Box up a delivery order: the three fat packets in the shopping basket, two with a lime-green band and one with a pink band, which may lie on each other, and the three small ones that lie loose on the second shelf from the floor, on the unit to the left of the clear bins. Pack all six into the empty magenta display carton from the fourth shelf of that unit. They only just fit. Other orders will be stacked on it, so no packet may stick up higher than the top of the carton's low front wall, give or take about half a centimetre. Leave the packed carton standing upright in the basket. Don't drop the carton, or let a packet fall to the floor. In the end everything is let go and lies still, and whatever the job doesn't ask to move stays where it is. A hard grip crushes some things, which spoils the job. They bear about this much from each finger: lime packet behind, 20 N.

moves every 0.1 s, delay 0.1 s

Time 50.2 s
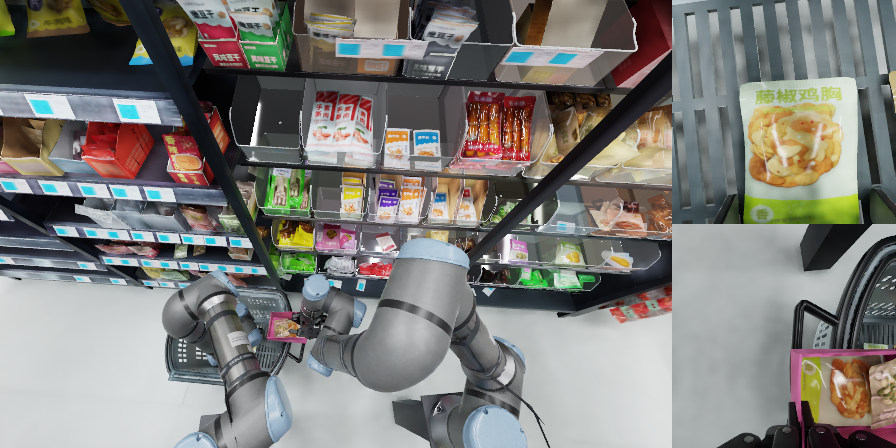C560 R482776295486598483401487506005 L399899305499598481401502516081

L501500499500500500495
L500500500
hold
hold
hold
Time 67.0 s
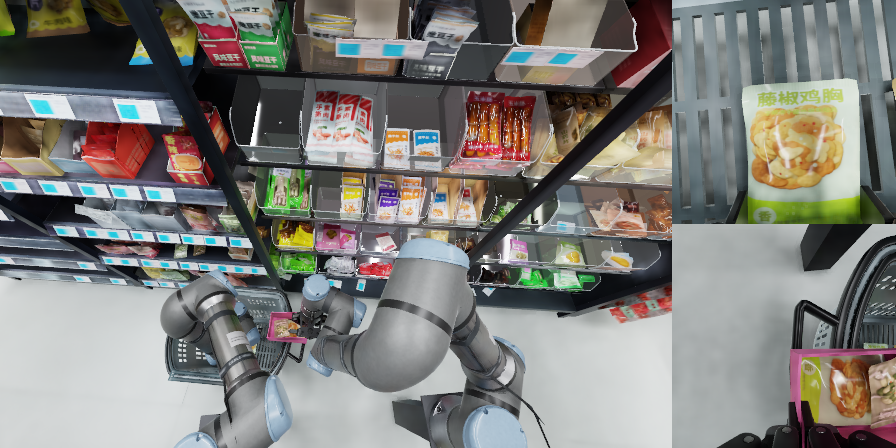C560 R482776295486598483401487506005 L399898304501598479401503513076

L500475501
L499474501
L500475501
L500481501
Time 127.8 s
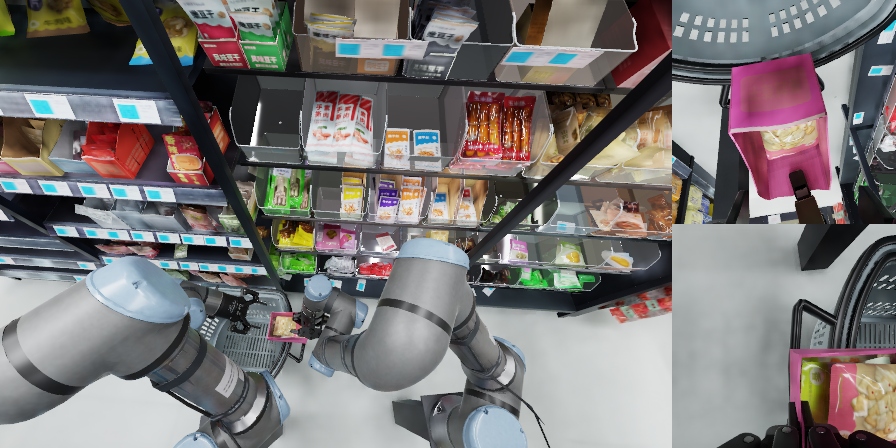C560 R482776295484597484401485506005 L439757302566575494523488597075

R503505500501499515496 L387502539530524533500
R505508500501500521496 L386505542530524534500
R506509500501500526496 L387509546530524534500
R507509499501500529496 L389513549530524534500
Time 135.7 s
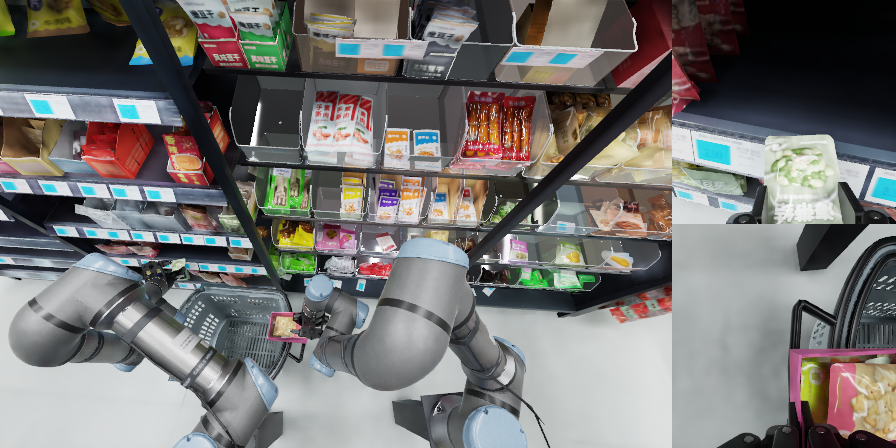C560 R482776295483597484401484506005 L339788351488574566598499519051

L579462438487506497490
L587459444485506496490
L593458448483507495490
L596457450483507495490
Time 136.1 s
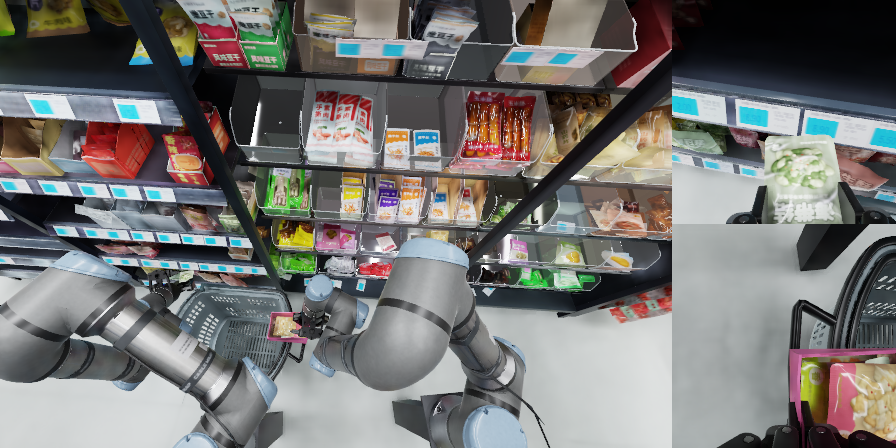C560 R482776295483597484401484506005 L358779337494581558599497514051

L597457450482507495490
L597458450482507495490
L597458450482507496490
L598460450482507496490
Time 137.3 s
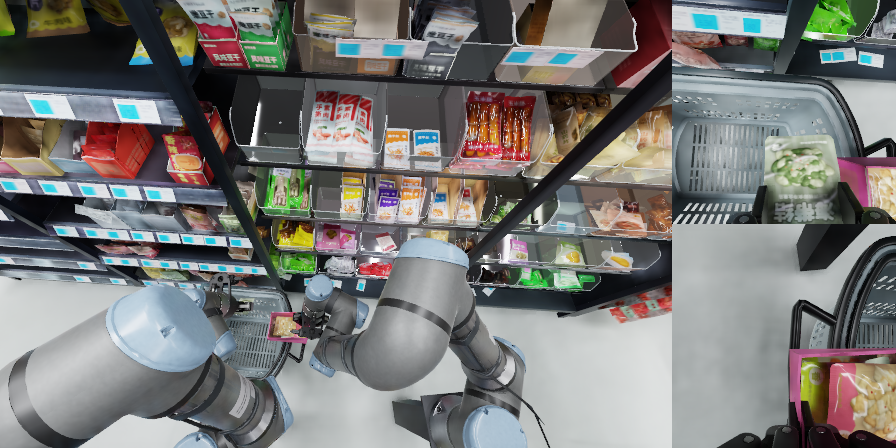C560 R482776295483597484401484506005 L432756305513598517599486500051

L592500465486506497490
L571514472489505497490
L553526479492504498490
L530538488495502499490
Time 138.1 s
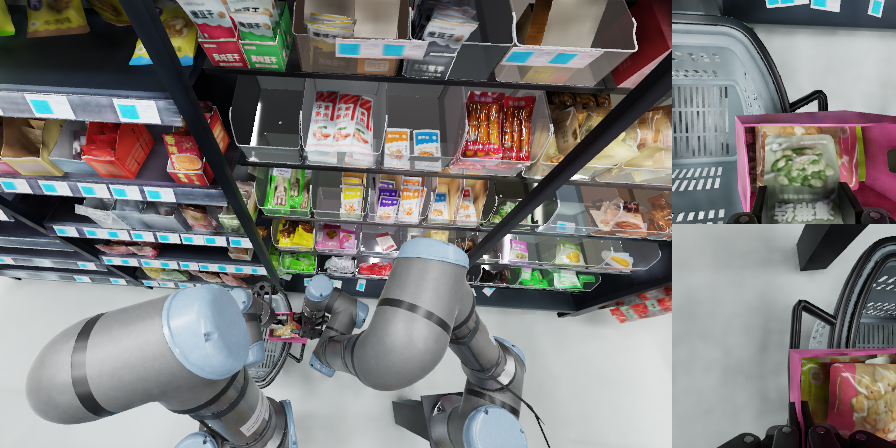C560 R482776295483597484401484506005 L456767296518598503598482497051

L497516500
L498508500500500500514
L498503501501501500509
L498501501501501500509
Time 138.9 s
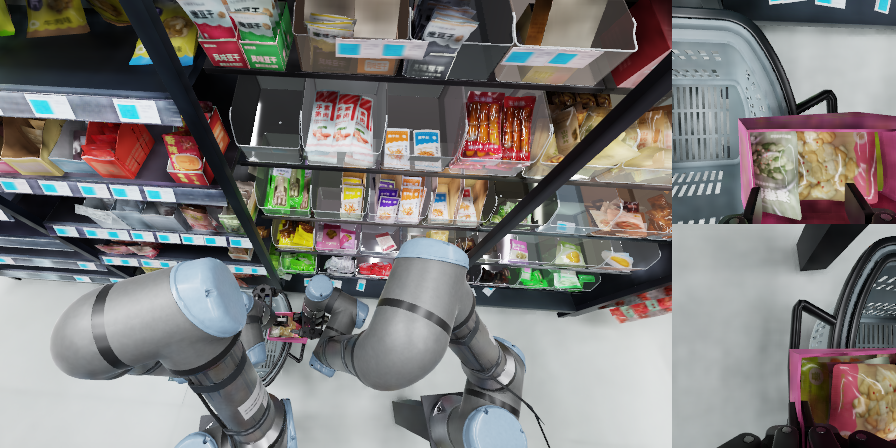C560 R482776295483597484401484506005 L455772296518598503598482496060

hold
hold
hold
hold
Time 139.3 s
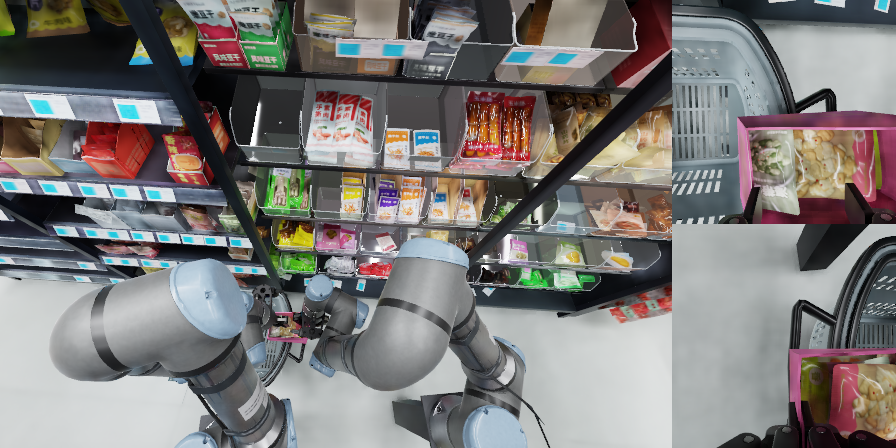C560 R482776295483597484401484506005 L455771295518598503598482496060

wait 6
L499493501
L498486501
L493470501
L488456500
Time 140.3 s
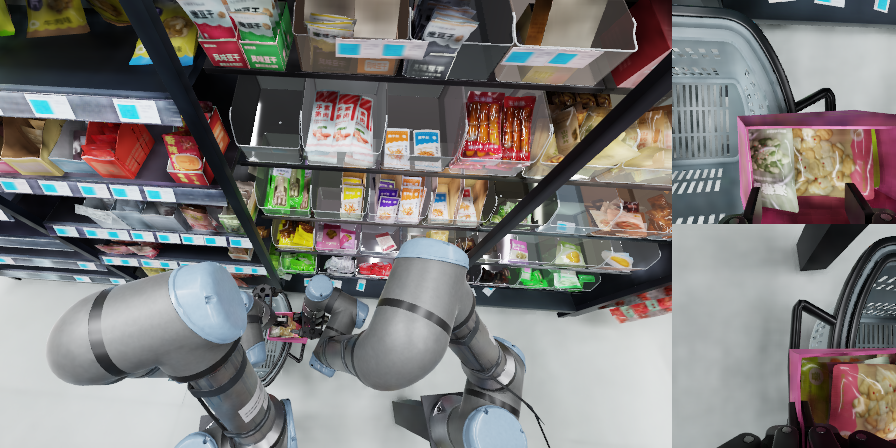C560 R482776295483597484401484506005 L455769295518598502598482496060

R493500503500498500496 L472456501
R487501505500497500496 L457460502
R467501512500493499496 L436470504
R450503518500489497496 L419478505
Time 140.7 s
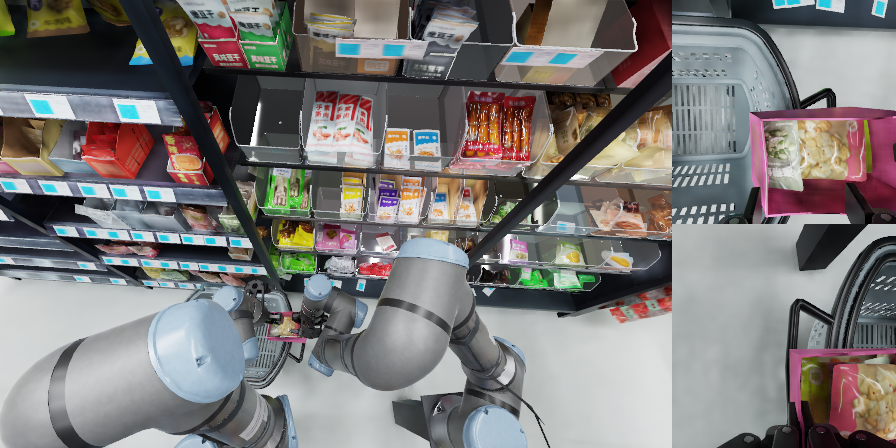C560 R480776296483597483401484504005 L448759296518598502598482496060

R429503525500484496496 L404483506
R413503530501481495496 L394486506
R403507533501479494496 L388487506
R397512534501478494496 L385488506
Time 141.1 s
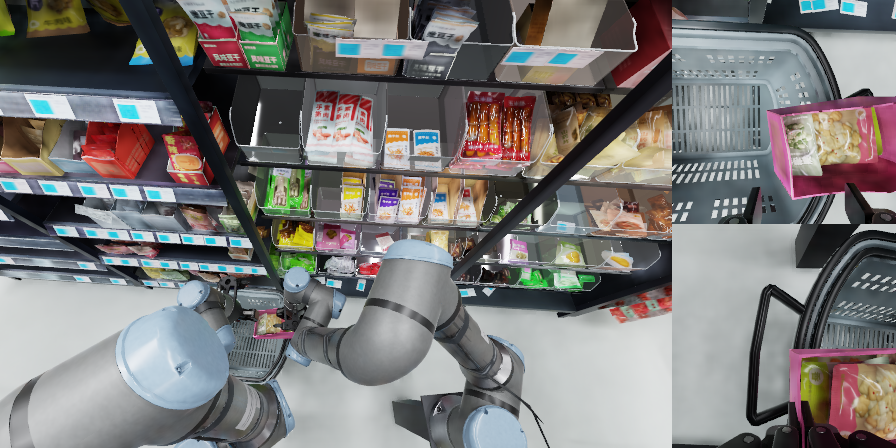C560 R462776302489598482401487491005 L424755298518598502598482496060

R399528531501479493496 L383488506
R403543527501479493496 L383489506
R418565518501483493496 L382489506
R431582510502486493496 L382489506
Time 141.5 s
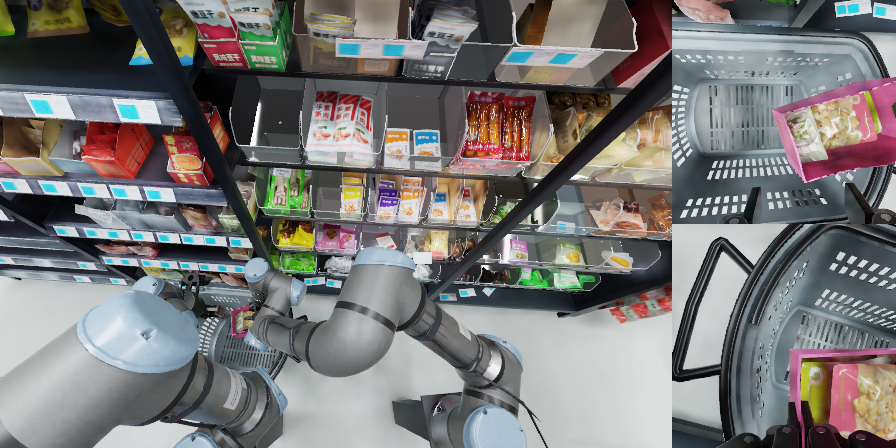C560 R438783310497598482404493474005 L396753299518598503598482496060

R450597500502490493496 L382489506
R465607493502494494496 L382489506
R476613488502496494496 L382489506
R484616485502498494496 L383489506
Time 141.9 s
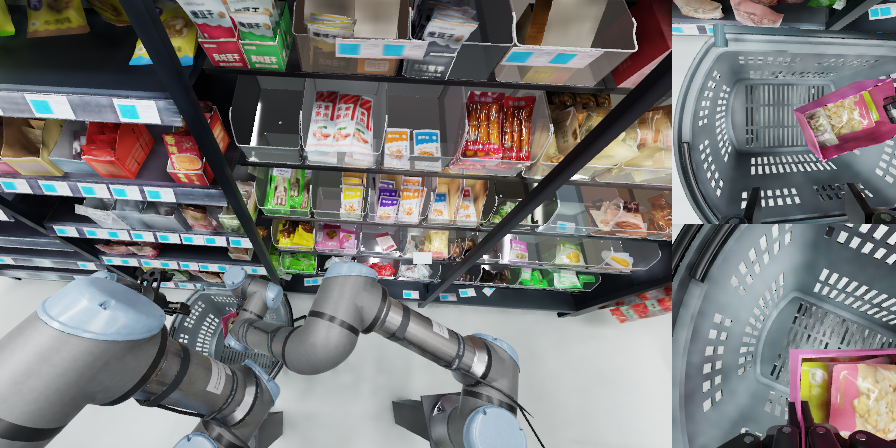C560 R425806310504599483406498466005 L368750301518598503598482496060

R488617484502499494496 L391489505
R490618483502500495496 L400490505
R492618482502500495496 L419492504
R493617482501500495496 L434494503
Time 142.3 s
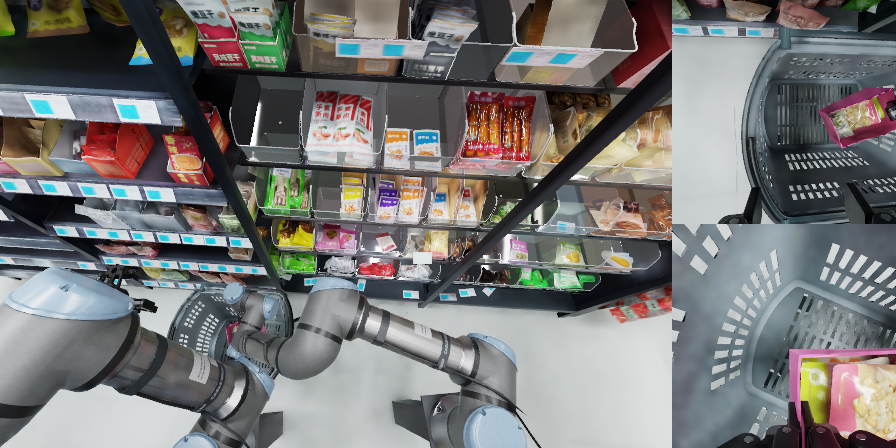C560 R422834306508599485406503466005 L342747302518598503598482496060

R495607485501500496496 L456496502
R497597488501500496496 L473498501
R499579492501500497496 L486499500
R500563495 L493500500
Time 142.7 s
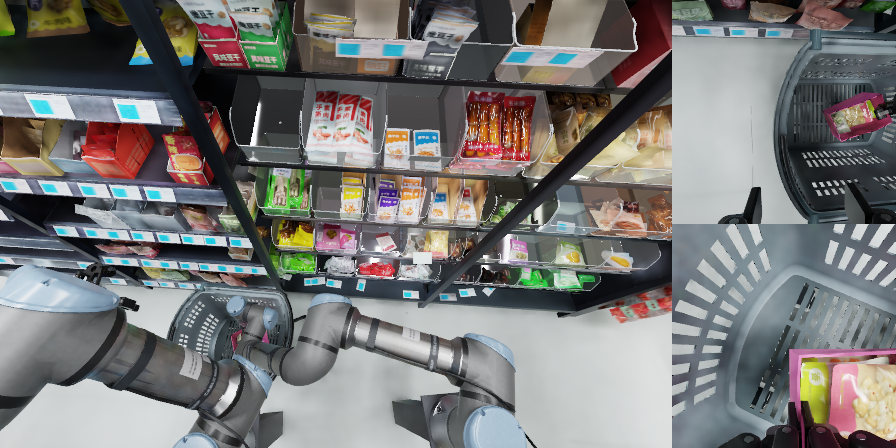C560 R420859303512598486406506466005 L332747303518598503598482496060

R501547497 L497500500
R502535498
R502524498
R502515499 L503500500
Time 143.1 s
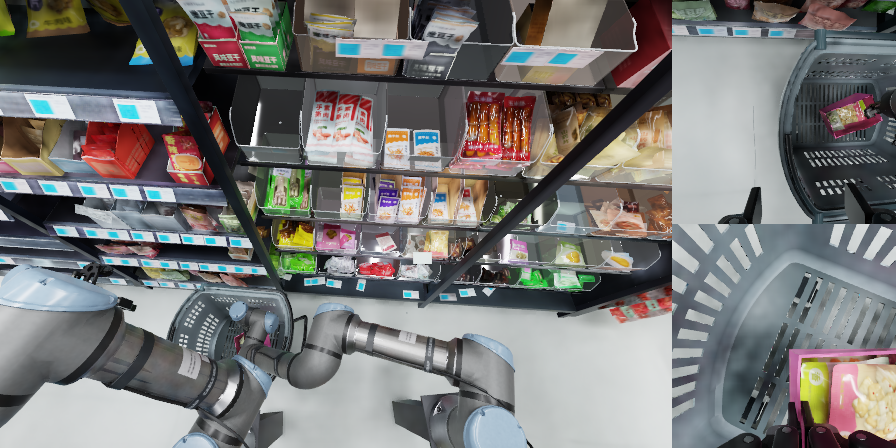C560 R420869302512598486406507466005 L331746303518598503598482496060

R502509499 L503500500
R502506499 L503500500
R502504499 L503500500
R502503499
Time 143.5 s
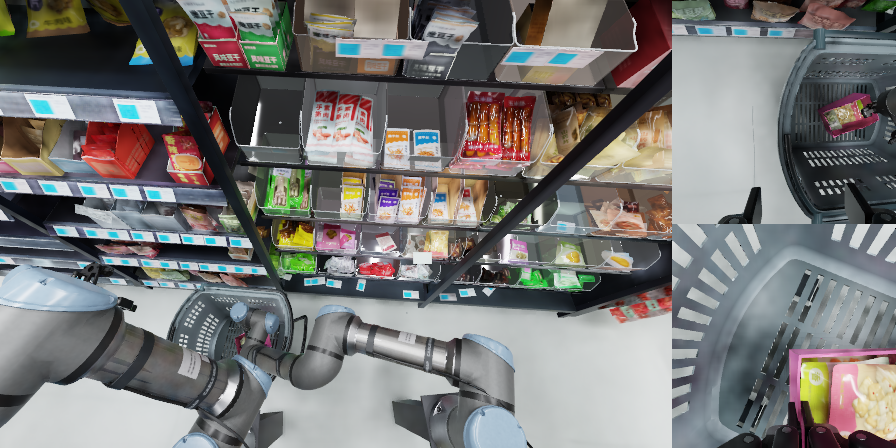C560 R420871302513598486406507466005 L331747303518598502598482496060

R502503499
R502502499
R501501499
R501501500
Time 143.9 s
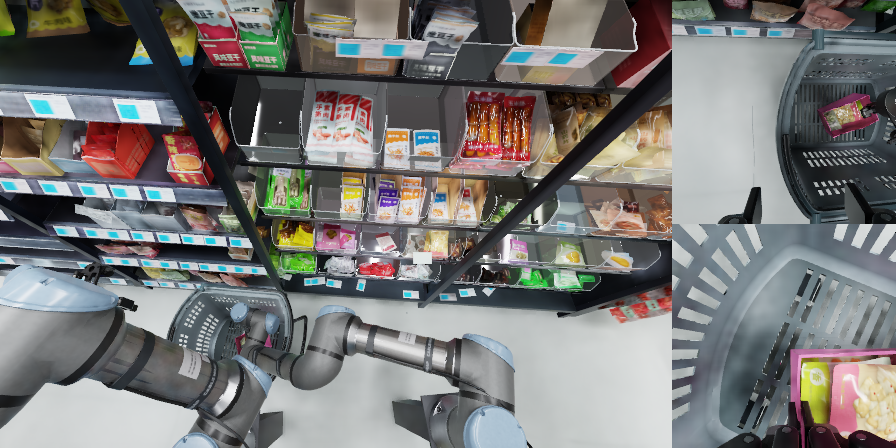C560 R420871302513598487406507466005 L332747303518598503598482496060

hold
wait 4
R500499500500500500536
R500499500500500500536
R500499500500500500536
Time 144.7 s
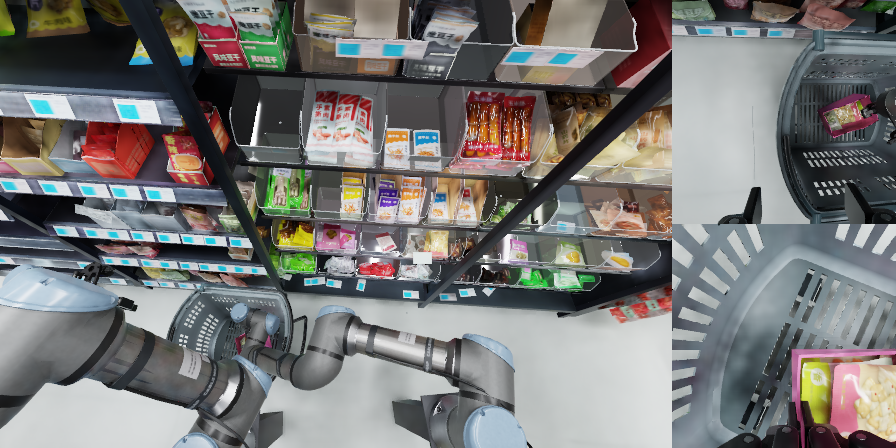C560 R420872302513598486406508466005 L331746303518598503598482496060

R499499500500500500536
R497491501500500500525
R496485502500500500511
R495468505
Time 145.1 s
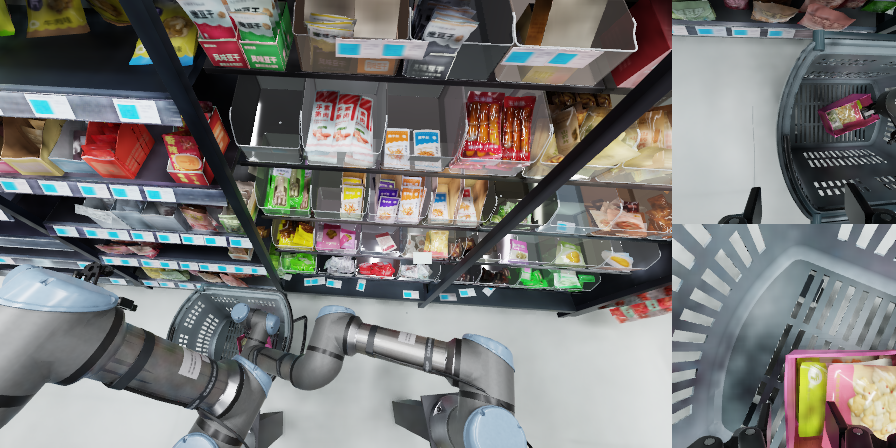C560 R421871302513598486406508466041 L331746303518598503598482496060

R494454507
R496433512
R497417515
R499404518
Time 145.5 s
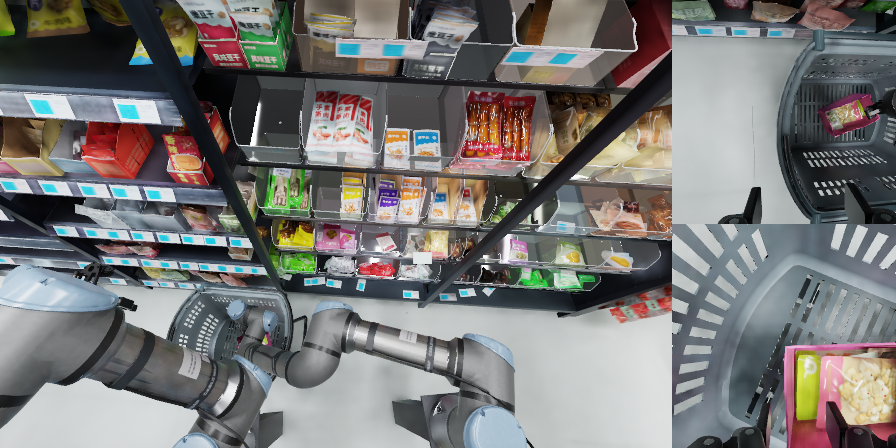C560 R419859304513598486406508466041 L331747303518598503598482496060

R500396519
R501399519
R501405517
R502424514
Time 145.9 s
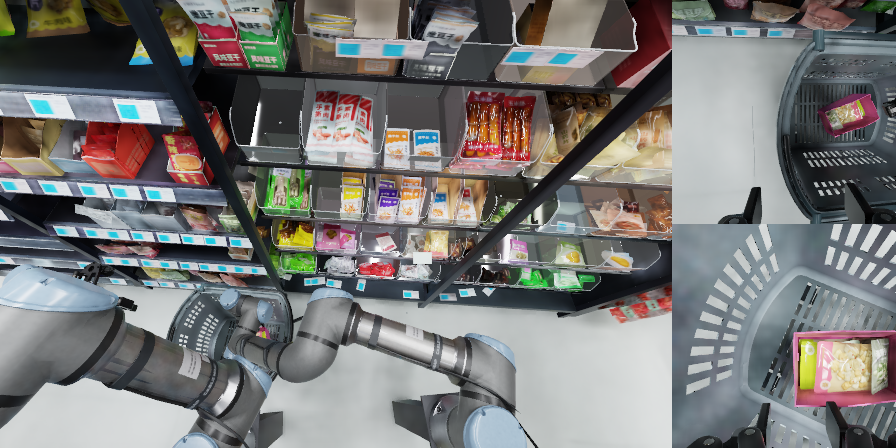C560 R419835308513598486406508466041 L331747303518598503598482496060

R502441511
R501461507
R501476504
R500487502
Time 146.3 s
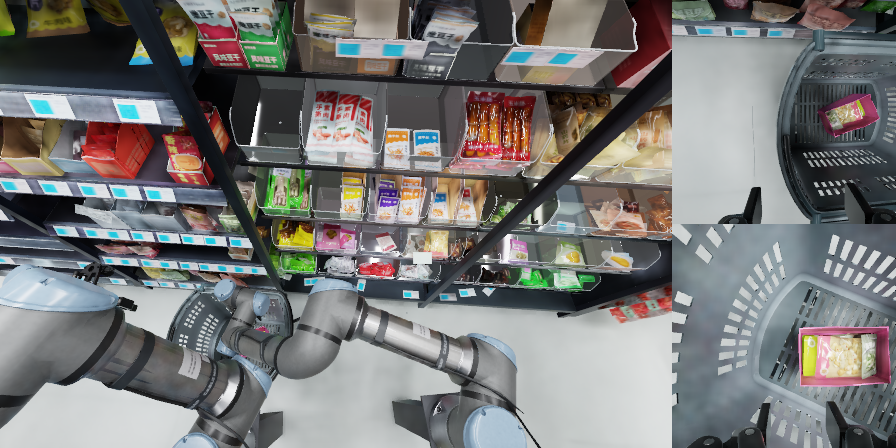C560 R419822311513598486406508466041 L331747303518598503598482496060

R500493501
R500497501
R500498501
hold
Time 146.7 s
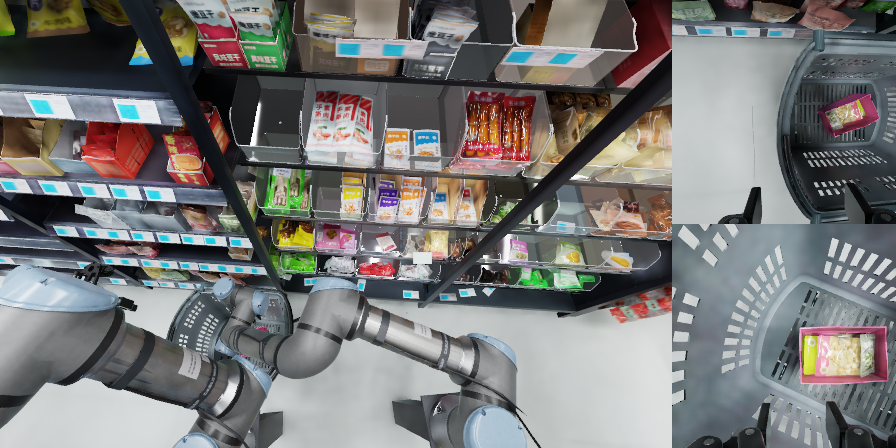C560 R419821311513598486406508466041 L331747303518598503598482496060

hold
hold
hold
hold
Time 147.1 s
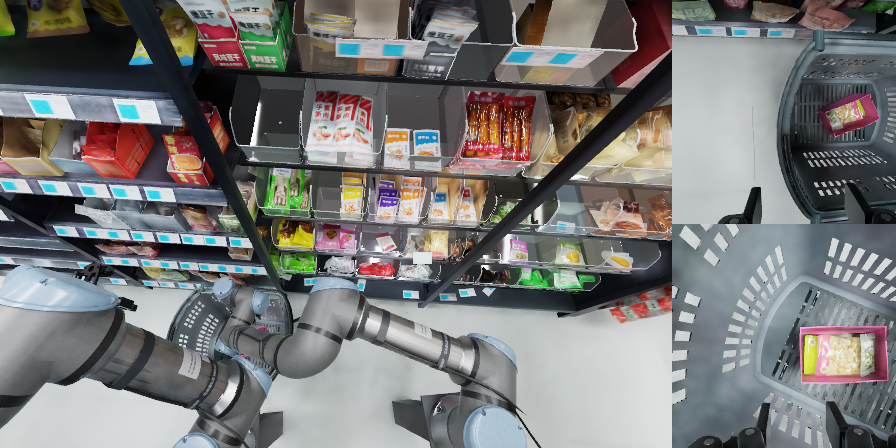C560 R420820311513598486406508466041 L331747303518598503598482496060

hold
hold
hold
hold
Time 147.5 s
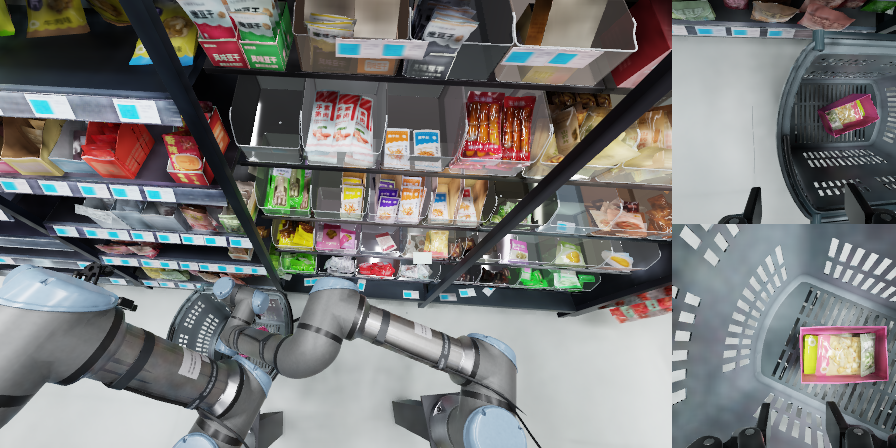C560 R420820311513598486406508466041 L331747303518598503598482496060

hold
hold
hold
hold
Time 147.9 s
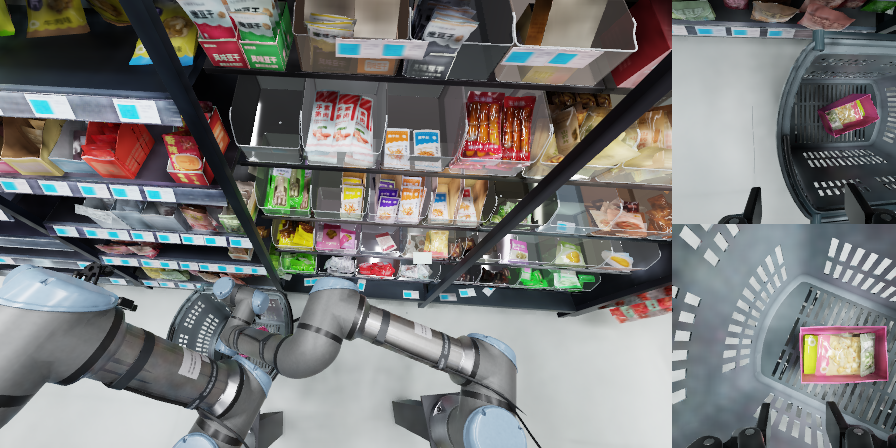C560 R419820311513598486406508466041 L331747303518598503598482496060

done
